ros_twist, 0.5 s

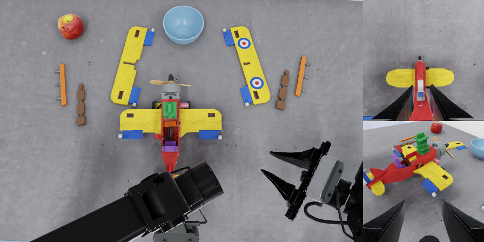R 261 -196 165, 50 78 -37, 84 -54 0, 42. L 205 18 111, 19 2 -98, -1 100 2, 18. Camera 145 -8 766, 32 0 -95, 1 -100 0

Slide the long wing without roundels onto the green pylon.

right_twist: {linear: {x: 0.000, y: 0.000, z: 0.000}, angular: {x: 0.00, y: 0.00, z: 0.00}}
right_gripper: {position: 0.042}
left_twist: {linear: {x: 0.056, y: 0.029, z: 0.141}, angular: {x: -0.35, y: -0.09, z: 0.83}}
left_gripper: {position: 0.070}
